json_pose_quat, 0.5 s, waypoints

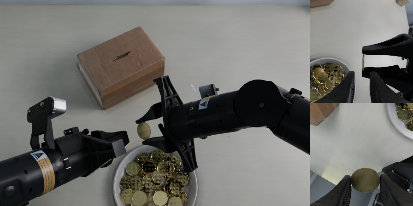R 187 12 205, 9 71 -70, -83 -33 -45, 33. L 155 62 239, 54 -59 -60, -8 -75 66, 17. Camera 4 -8 663, 47 2 -88, 3 -100 0
{"right": {"position": [0.187, 0.012, 0.205], "rotation": [0.360, -0.803, 0.452, 0.146], "gripper": 0.033}, "left": {"position": [0.155, 0.062, 0.239], "rotation": [0.348, 0.892, 0.062, 0.281], "gripper": 0.017}}

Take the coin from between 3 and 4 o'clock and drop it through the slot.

{"right": {"position": [0.190, 0.012, 0.210], "rotation": [0.369, -0.798, 0.454, 0.142], "gripper": 0.030}, "left": {"position": [0.156, 0.062, 0.242], "rotation": [0.351, 0.890, 0.059, 0.287], "gripper": 0.018}}
